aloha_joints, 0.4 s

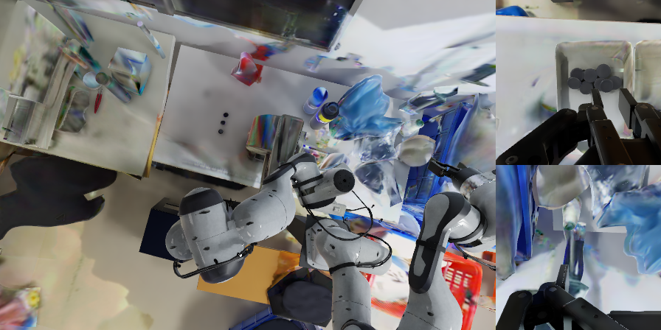R joints -10 -52 -26 -149 -7 126 -30, 341 -473 374, 49 0 -87, 0 100 1, 88. L joints -60 -6 -2 -147 -2 141 -61, 209 -139 112, -3 0 -100, 0 100 0, 23. Camera 145 144 1326, 8 1 -100, 18 -98 0
[-1.039, -0.104, -0.028, -2.563, -0.041, 2.459, -1.071, 0.26, -0.169, -0.910, -0.460, -2.603, -0.130, 2.205, -0.524, 1.00]

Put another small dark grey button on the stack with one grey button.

[-1.041, -0.085, -0.029, -2.573, -0.041, 2.489, -1.074, 0.25, -0.169, -0.910, -0.460, -2.603, -0.130, 2.205, -0.524, 1.00]
